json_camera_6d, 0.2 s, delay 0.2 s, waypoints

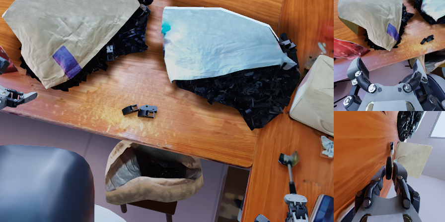R 357 248 1316, 5 -70 72, 3 -72 -70, 18. L -411 -77 1288, 40 -42 81, 87 44 -21, 126. Camera 1364, 0 -39 -92
{"right": {"position": [0.357, 0.248, 1.316], "rotation": [-0.998, -0.061, 0.015, 0.033, -0.715, -0.698], "gripper": 0.018}, "left": {"position": [-0.411, -0.077, 1.288], "rotation": [0.272, -0.791, -0.547, 0.873, 0.442, -0.206], "gripper": 0.126}}

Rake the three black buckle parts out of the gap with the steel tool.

{"right": {"position": [0.363, 0.251, 1.323], "rotation": [-0.998, -0.061, 0.017, 0.031, -0.706, -0.707], "gripper": 0.000}, "left": {"position": [-0.411, -0.077, 1.288], "rotation": [0.272, -0.791, -0.547, 0.873, 0.442, -0.206], "gripper": 0.126}}
